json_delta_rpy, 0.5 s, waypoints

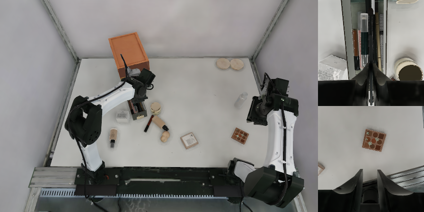R 202 -374 196, 40 -14 -91, -33 -94 0, 23. L 369 140 102, 54 22 -81, 31 -95 -5, 4. Camera -171 12 940, 51 2 -86, 1 -100 -1

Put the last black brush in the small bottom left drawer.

{"right": {"position": {"x": 0.0, "y": 0.0, "z": 0.1}, "rotation": {"roll": -0.1, "pitch": -0.1, "yaw": 0.0}}, "left": {"position": {"x": 18.9, "y": 21.2, "z": -47.8}, "rotation": {"roll": -0.7, "pitch": -1.4, "yaw": 4.1}, "grip": 0.00}}
